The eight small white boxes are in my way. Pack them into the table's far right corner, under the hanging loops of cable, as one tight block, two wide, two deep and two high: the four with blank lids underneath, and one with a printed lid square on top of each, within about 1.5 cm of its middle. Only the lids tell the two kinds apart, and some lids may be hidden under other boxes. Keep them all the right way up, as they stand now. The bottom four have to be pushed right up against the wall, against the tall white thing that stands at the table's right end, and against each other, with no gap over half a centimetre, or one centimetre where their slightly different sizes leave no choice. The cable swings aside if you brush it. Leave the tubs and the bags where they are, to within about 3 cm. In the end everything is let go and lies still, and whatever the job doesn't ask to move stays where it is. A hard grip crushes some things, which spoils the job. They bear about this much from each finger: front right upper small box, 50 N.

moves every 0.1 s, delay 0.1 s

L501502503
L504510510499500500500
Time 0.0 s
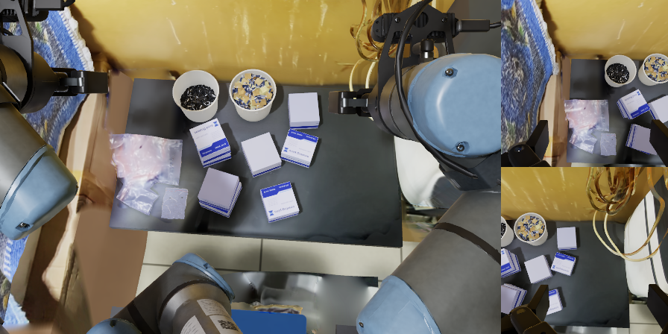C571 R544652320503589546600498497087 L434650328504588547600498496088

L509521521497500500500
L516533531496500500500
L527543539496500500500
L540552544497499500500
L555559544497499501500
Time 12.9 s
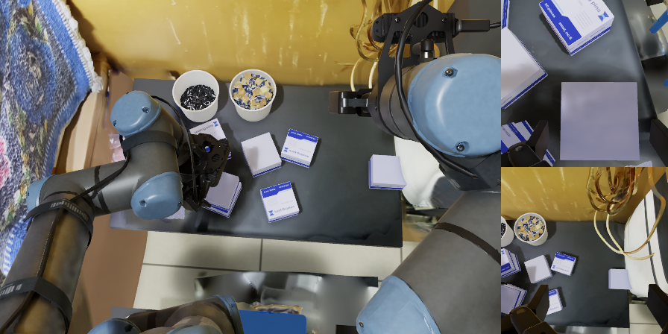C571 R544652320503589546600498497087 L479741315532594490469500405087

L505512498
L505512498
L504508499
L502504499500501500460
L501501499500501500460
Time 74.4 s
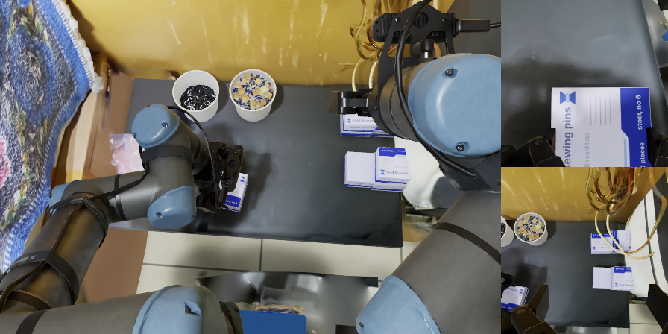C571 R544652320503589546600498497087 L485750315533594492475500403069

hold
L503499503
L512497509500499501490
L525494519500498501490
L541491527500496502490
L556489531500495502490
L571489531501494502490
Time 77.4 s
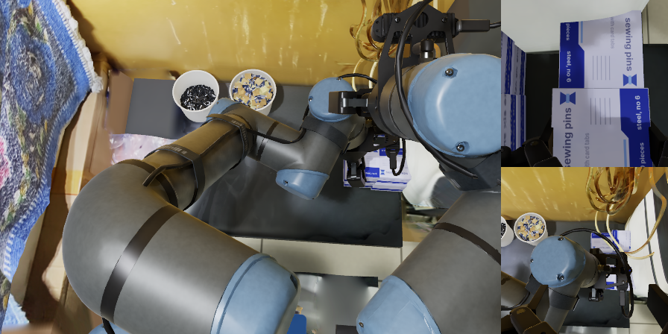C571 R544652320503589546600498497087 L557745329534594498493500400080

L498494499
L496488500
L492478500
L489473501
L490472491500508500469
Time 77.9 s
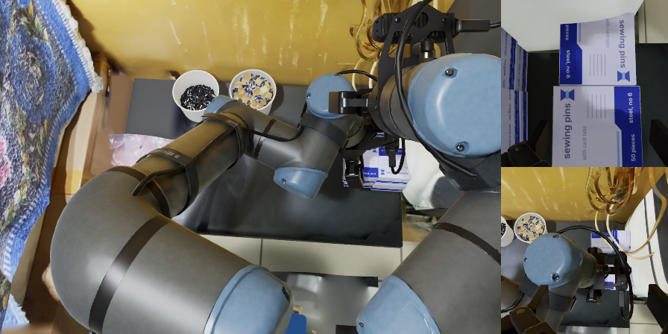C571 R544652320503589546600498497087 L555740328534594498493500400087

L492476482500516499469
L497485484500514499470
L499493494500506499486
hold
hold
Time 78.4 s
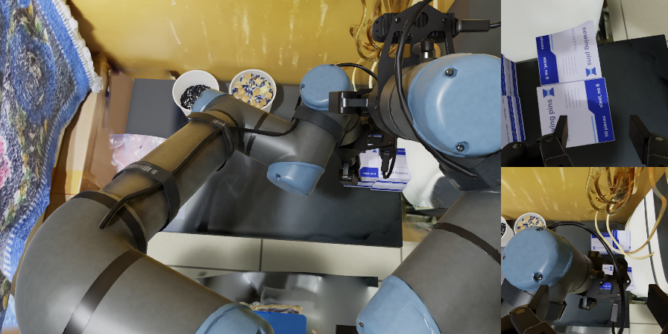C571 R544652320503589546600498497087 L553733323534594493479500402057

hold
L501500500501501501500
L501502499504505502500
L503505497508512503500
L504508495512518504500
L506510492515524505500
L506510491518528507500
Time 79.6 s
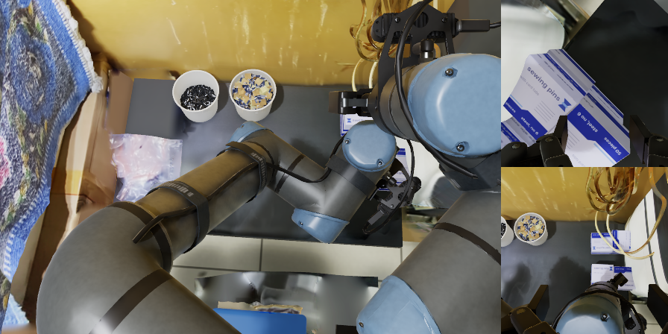C571 R544652320503589546600498497087 L558738319519597517421525444057

L509499489520533512500
L509497489519531512500
L508496489517528512500
L507495490515524511500
L505496491512519510500
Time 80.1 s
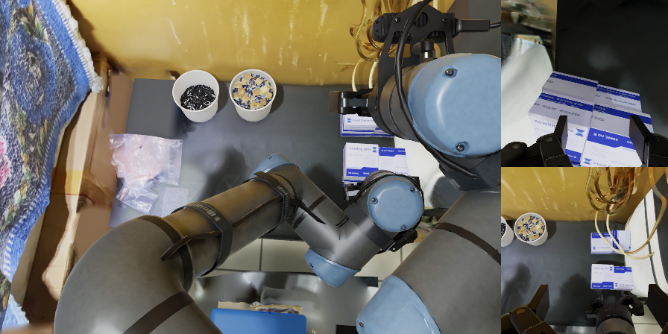C571 R544652320503589546600498497087 L562736314515591538402518496057

L504496493509514507500
L502498495506509505500
L501499498503504502500
hold
hold
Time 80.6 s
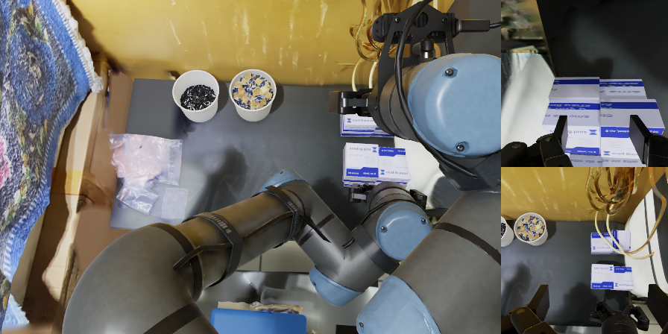C571 R544652320503589546600498497087 L563735312514588546401509514057

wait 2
L499507500
L499513501
L500517501
L500516502
L500516502
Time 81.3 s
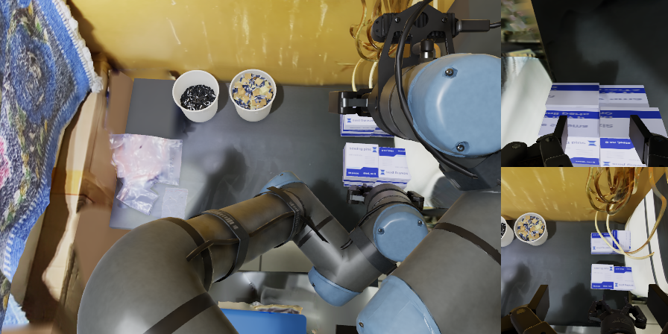C571 R544652320503589546600498497087 L563739312514588546401509514057

L499517502
L500513502
L500513502
L500513502
L500516503
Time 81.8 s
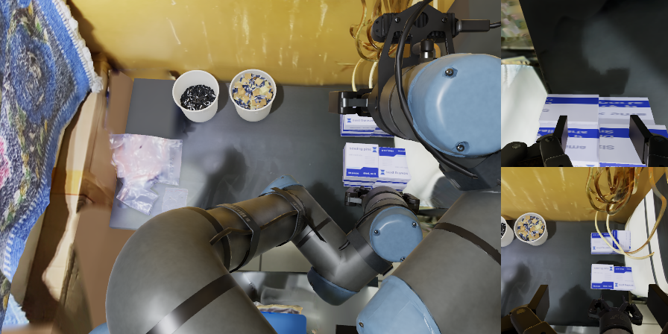C571 R544652320503589546600498497087 L563746313514588546401509514057

L499516502
L500517502
L500517502
L500513502
L500506507
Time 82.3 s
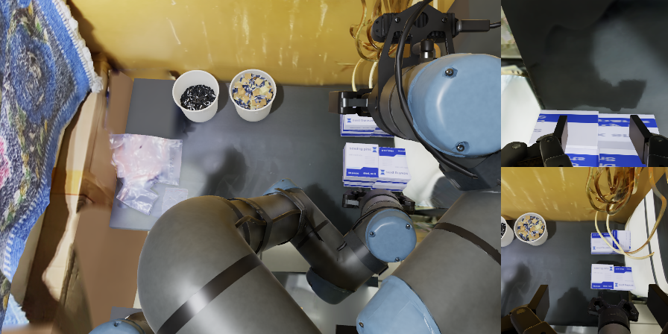C571 R544652320503589546600498497087 L564753314514588546401509514057

L500501512
L501500513
L502500514
L502500515
L502499518
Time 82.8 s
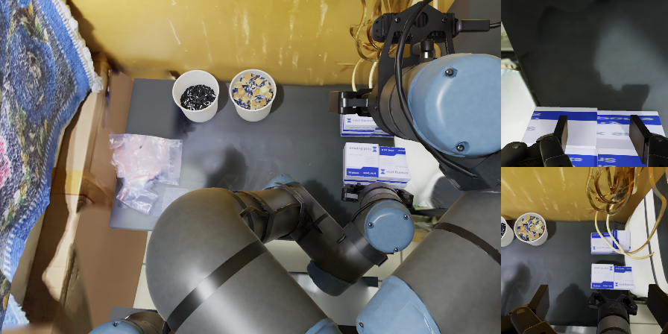C571 R544652320503589546600498497087 L564754319514588546401509514057

L502499517
L503499515
L503500515
L503500515
L502500517
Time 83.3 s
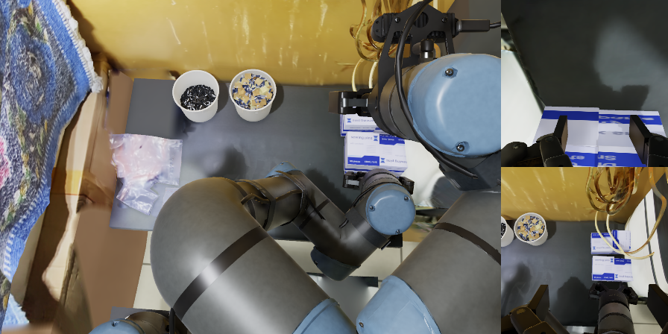C571 R544652320503589546600498497087 L565754325514588546401509514057

L502499517
L502499516
L502500515
L502500514
L501500514
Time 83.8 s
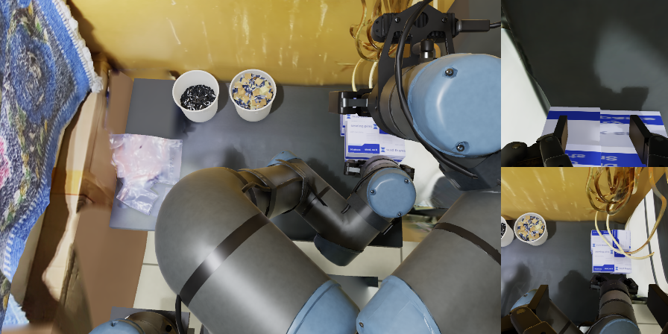C571 R544652320503589546600498497087 L566754332514588545401509514057

L501499513
L501499513
L501499512
L501500509
L500500508
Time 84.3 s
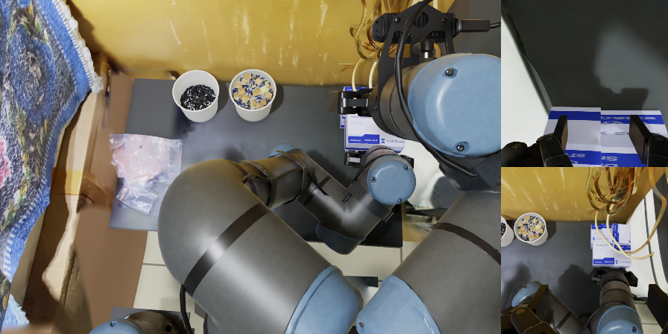C571 R544652320503589546600498497087 L566754337514588545401509514057

L501500508
L500499509
L501499507
L500499507
L501499506
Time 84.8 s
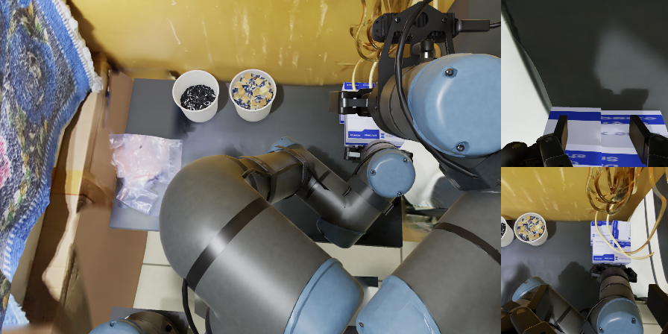C571 R544652320503589546600498497087 L567754340514588545401509514057

L500499506
L500500505
L500500505
L500500505
L500499505
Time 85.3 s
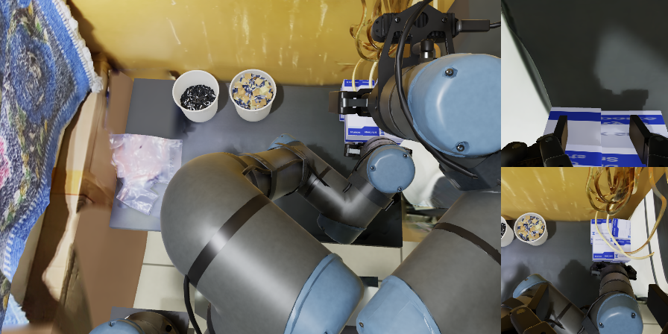C571 R544652320503589546600498497087 L567754342514588545401509514057

L500499505
L501499504
L501499504
L500499504
L500499504
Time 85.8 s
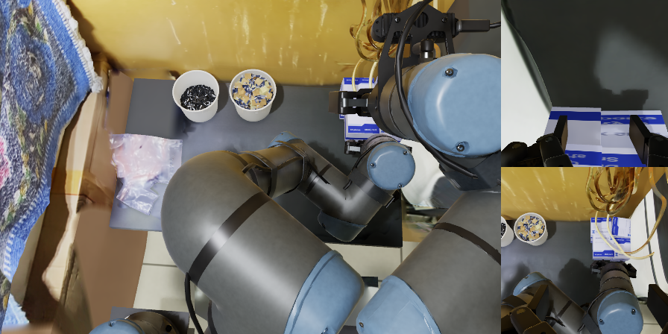C571 R544652320503589546600498497087 L567754343514588545401509514057

L500500504
L501500504
L500499505
L500499504
L500499503
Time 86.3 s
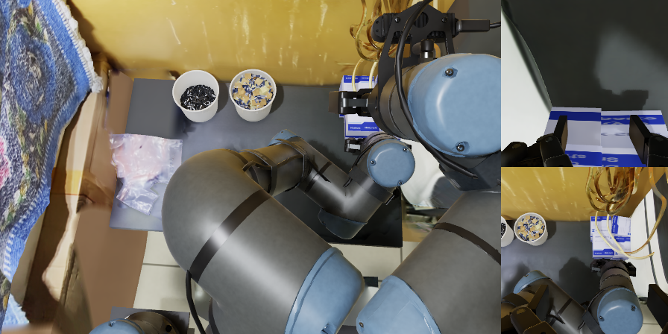C571 R544652320503589546600498497087 L567754344514588545401509514057

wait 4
L500500502
L500500502
L500500503
hold
L500500502
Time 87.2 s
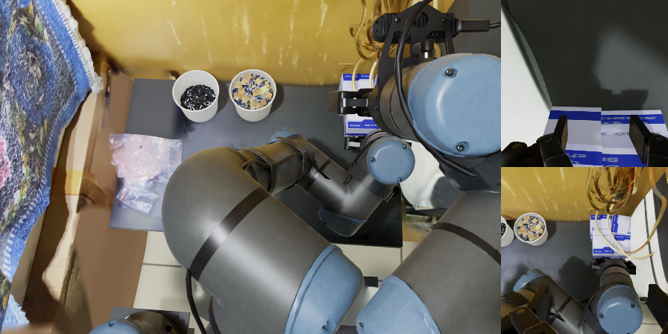C571 R544652320503589546600498497087 L567754346514588546401509514057

L500500502
L500500503
L500500502
L500500500
hold
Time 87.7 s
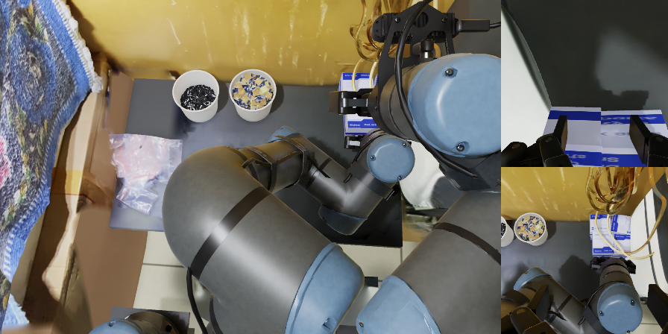C571 R544652320503589546600498497087 L567754346514588545401509514057

L500500499
L499500498
L499500497
L499500497
L499498493
L498496489
L495485477
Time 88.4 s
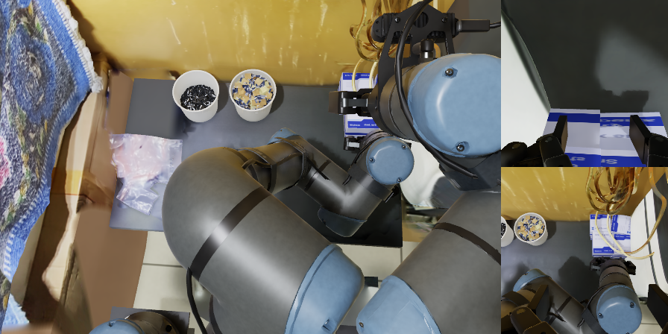C571 R544652320503589546600498497087 L566754345514588545401509514057

L493475470
L487463462500500500530
L482458460500500500530
L475454461500500500530
L472453463500500500517
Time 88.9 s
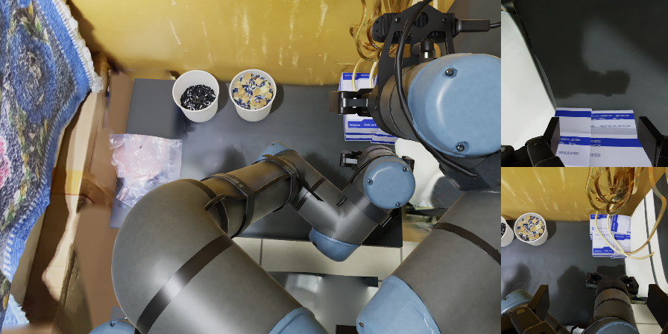C571 R544652320503589546600498497087 L561741331514588545401509514077

L481470478
L492487489
hold
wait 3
L506509513500498499500
L519531543500494498500
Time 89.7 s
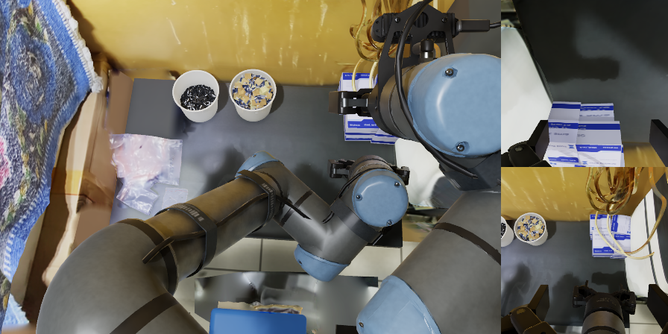C571 R544652320503589546600498497087 L555731323514588545401509514087

L529555570500489497500
L525556565499490497500
L512533534500494498500
L503509509
hold
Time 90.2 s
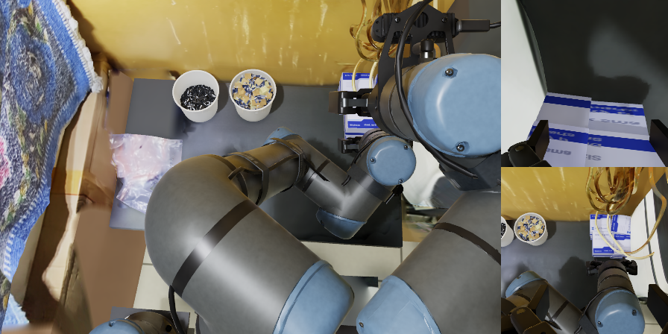C571 R544652320503589546600498497087 L564749344512588547401512503087

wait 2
L500500501
L500500502
L500500503
L500500503
L501500503
L501500503
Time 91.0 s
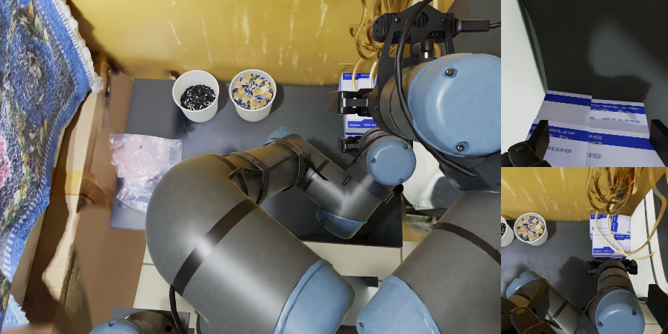C571 R544652320503589546600498497087 L564749345512587547401512503087

L500500504
L500500503
L500500503
L500500502
L500500503
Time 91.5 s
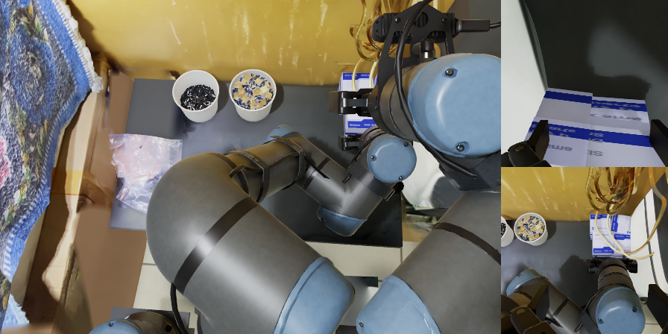C571 R544652320503589546600498497087 L564748346512587547401512503087

L500500502
L500500503
L500500503
L500500504
L500500503
L500500503
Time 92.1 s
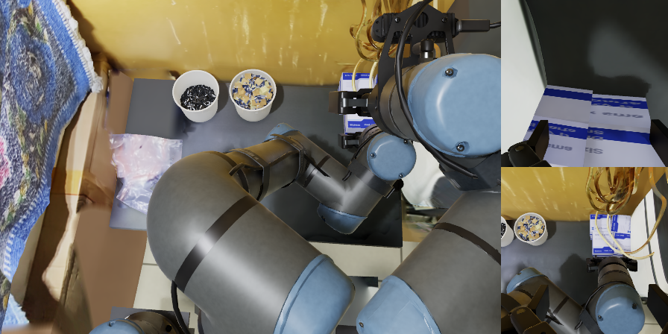C571 R544652320503589546600498497087 L564748347512587547401512503087

L500500503
L500500504
L500500503
L500500503
L501500503
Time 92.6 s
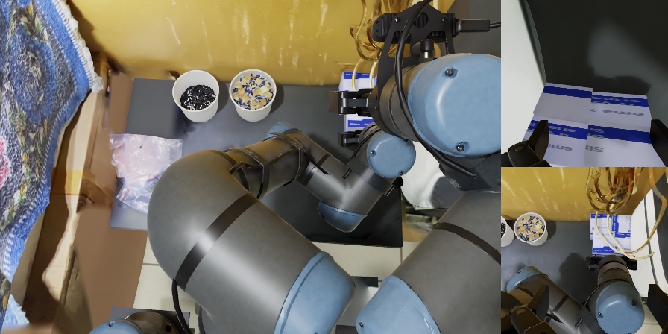C571 R544652320503589546600498497087 L564749348512587547401512503087

L501500504
L500500504
L500500500
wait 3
L499498494
L498497489
L494487480
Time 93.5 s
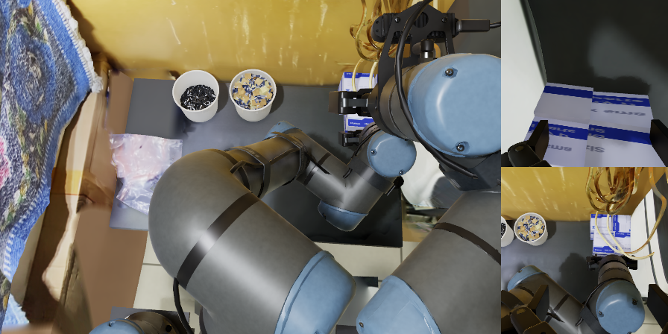C571 R544652320503589546600498497087 L564749347512588547401512503087

L491478475
L479468472500500500460
L470466473500500500460
L464464474500500500460
L464465474500500500460
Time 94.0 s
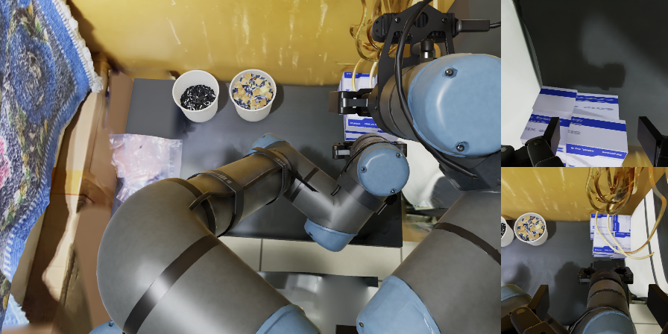C571 R544652320503589546600498497087 L556738336512588547401512503062

L464465474500500500460
L463465475500500500460
L464465475500500500467
L464465475500500500483
L477478483500500500493
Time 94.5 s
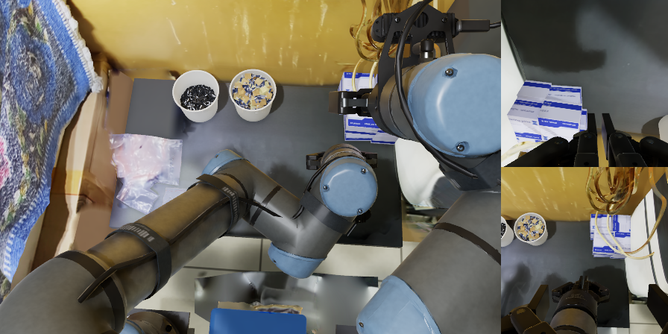C571 R544652320503589546600498497087 L540722325512588547401512503004

L490491493
hold
hold
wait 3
L501501502500498497500
L503504506499494495500
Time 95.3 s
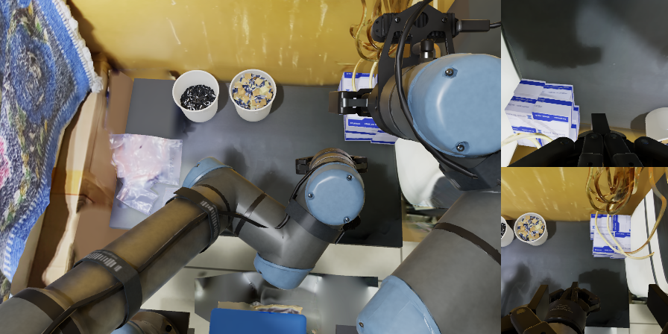C571 R544652320503589546600498497087 L536718322512588547401512502000

L505507510497490492500
L507509514496487490500
L508509518496485487500
L509510521496482485500
L509512523495480483500
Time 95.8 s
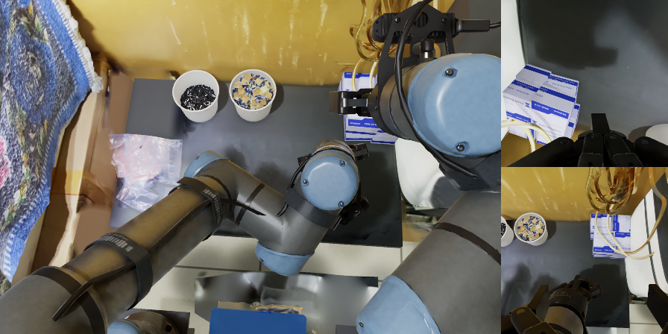C571 R544652320503589546600498497087 L538721328517588545405527484000

L510513525493478481500
L509515527492477480500
L509515529492476479500
L508517530491474478500
L507517531490473477500
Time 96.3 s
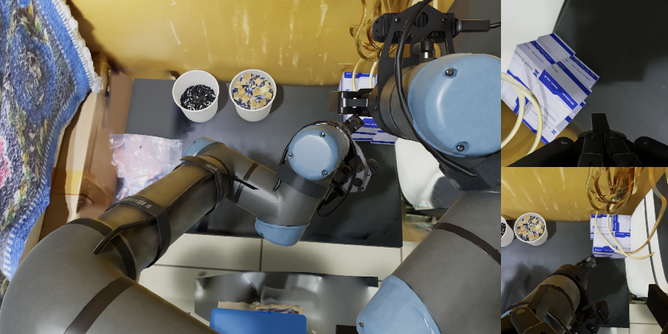C571 R544652320503589546600498497087 L543728339528586543429549449000

L505517532489473477500
L504517532488474477500
L502517532488474476500
L501518531487474476500
L499517530487475477500
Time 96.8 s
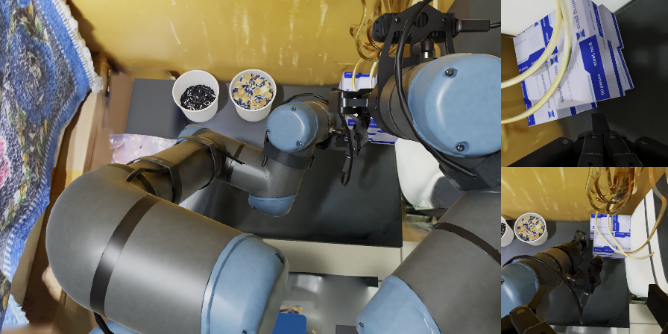C571 R544652320503589546600498497087 L545736354541581543477554419000

L498517529486476477500
L496516527487477478500
L495516525487478479500
L495514523487480480500
L494513521487482481500
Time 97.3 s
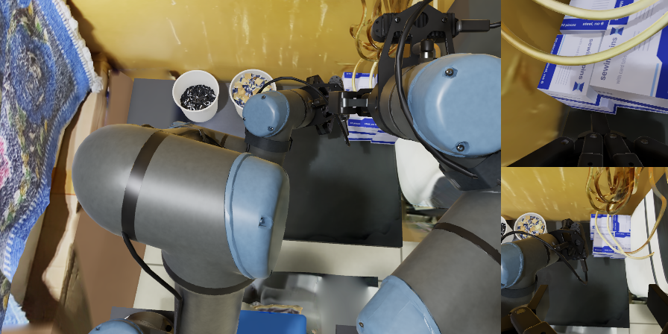C571 R544652320503589546600498497087 L543743366552573543525535410000

L494512518488484482500
L493511516489485484500
L494510513491487486500
L494509511492489489500
L495507509493492491500
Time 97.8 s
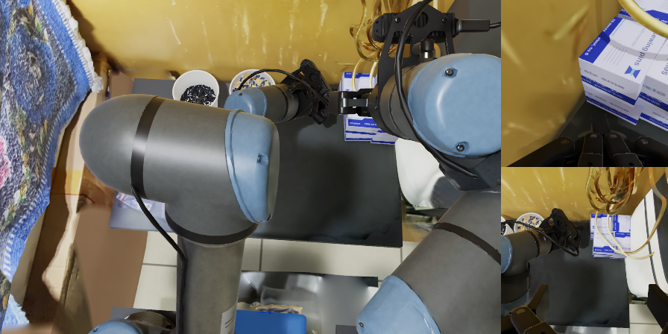C571 R544652320503589546600498497087 L541748373560567545553510416000

L496505507495494493500
L498503504497497495500
L499501502
hold
hold
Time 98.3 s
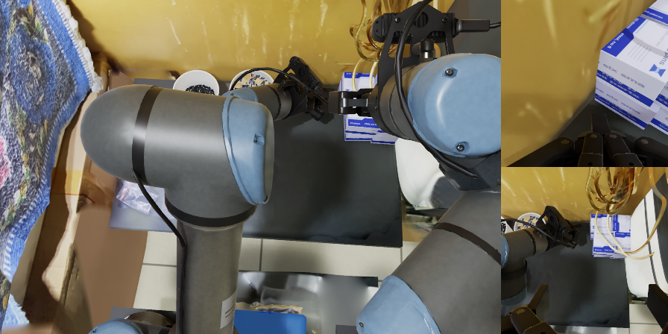C571 R544652320503589546600498497087 L539750375562564545559500419000

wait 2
L502503500
L505505500
L506507499
L506506499
L505506499
L505506500
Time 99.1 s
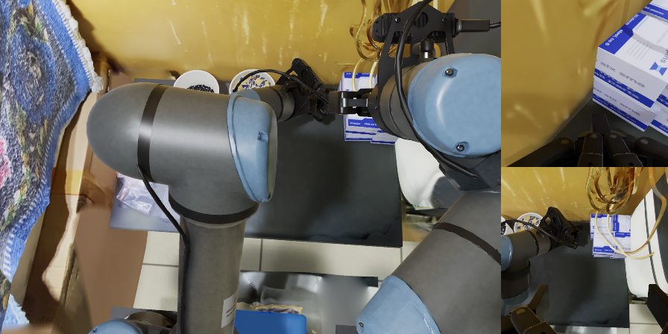C571 R544652320503589546600498497087 L541752375562564545559500419000

L504505500
L504505500
L504504499
L504504499
L503503499
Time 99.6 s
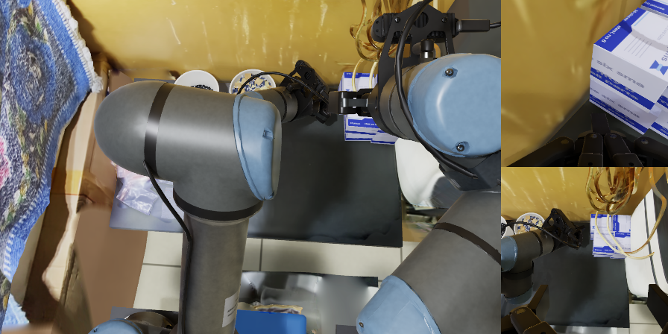C571 R544652320503589546600498497087 L543754375562564545559500419000

L503503500
L502503500
L502503500
L502503499
L503502499
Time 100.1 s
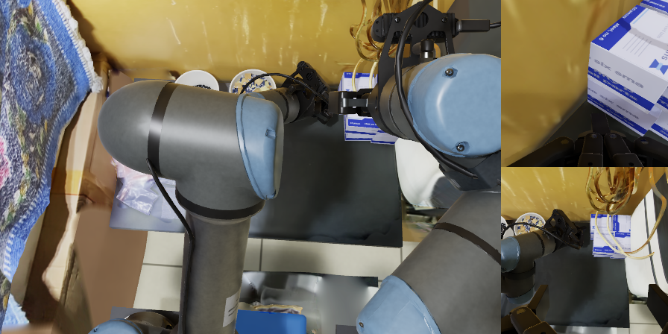C571 R544652320503589546600498497087 L544755375562564545559500419000

L503502499
L503502500
L503502499
L503502499
L503502499
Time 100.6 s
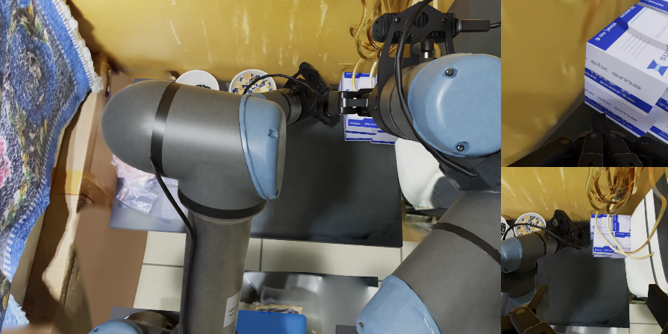C571 R544652320503589546600498497087 L545755375562564545559500419000

L503503500
L502502500
L501502500
L501501499
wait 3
L501500500
L502500500
L503500500
L502500500
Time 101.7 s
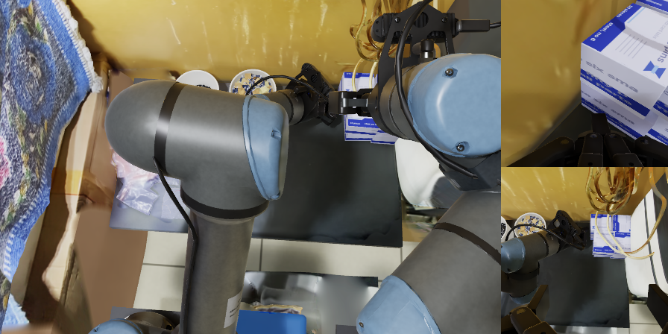C571 R544652320503589546600498497087 L546756375562564545559500419000

L502500500
L502500500
L503500500
hold
L502501500
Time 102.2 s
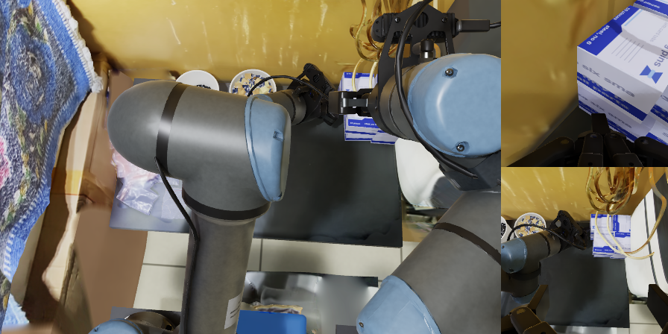C571 R544652320503589546600498497087 L547756375562564545559500419000

L502501499
L503500499
hold
L502500500
L502500500
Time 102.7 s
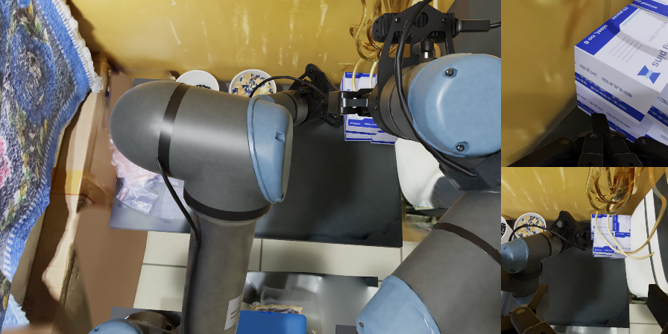C571 R544652320503589546600498497087 L548756375562564545559500419000

L503500500
L502500500
L502500500
L502500500
L503500500
L502500500
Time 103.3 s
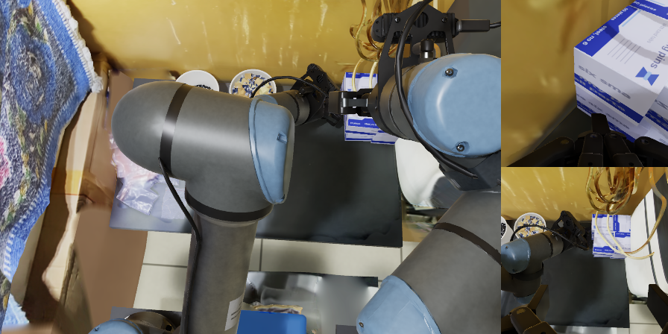C571 R544652320503589546600498497087 L549756375562564545559500419000

L502500500
L503500500
L504500499
L503500499
L503500499
L503500499
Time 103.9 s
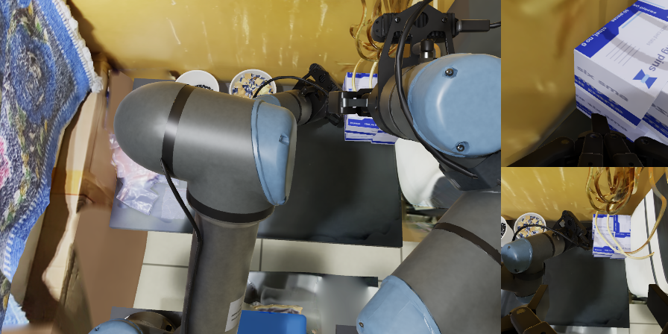C571 R544652320503589546600498497087 L550756375562564545559500419000

L504500499
L500500500
hold
L499500499
hold
L496499500
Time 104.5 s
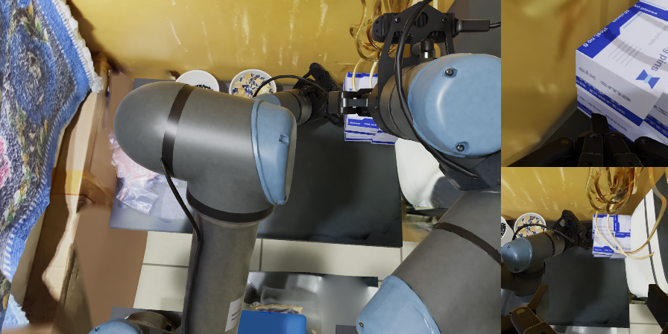C571 R544652320503589546600498497087 L550756375562564545559500419000

L492498500
L481485494
L473472487
L470458479501499500540
L472454475500499500540
L477450468500500500540
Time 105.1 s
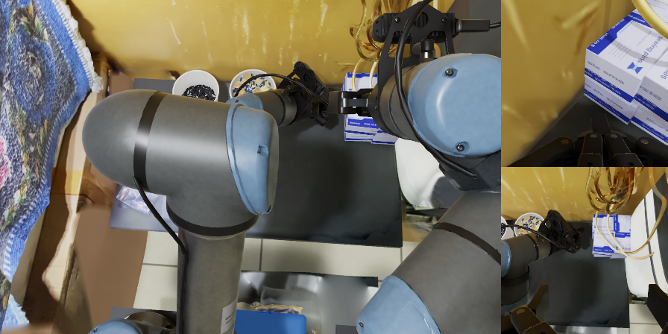C571 R544652320503589546600498497087 L540746370562564545559500419007

L481450463500500500540
L487452458501500500540
L489454457500500500540
L494471473500500500535
L497487489500500500522
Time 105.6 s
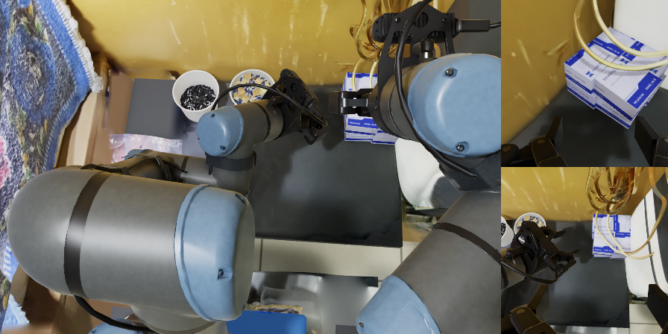C571 R544652320503589546600498497087 L533725353562564545559500419072

L500500500500500500509
hold
hold
hold
hold
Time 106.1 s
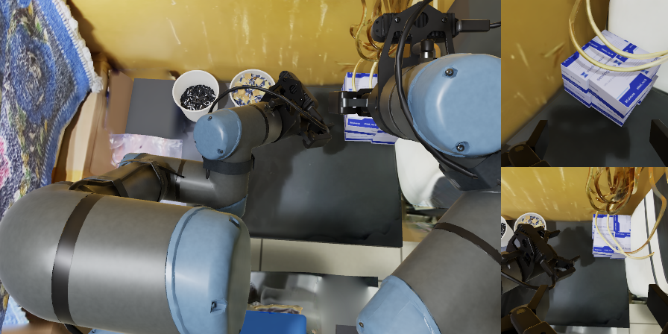C571 R544652320503589546600498497087 L533724352562564545559500419087

hold
hold
hold
hold
hold
